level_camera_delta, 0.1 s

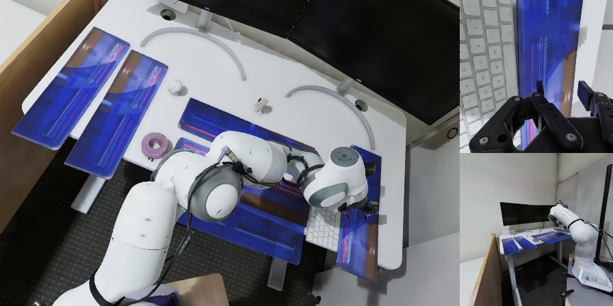R 710 926 341, 61 77 -16, 74 -63 -21, 48. Camera 994, 25 85 47, 96 -28 0

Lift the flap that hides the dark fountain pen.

R431481534498472498499
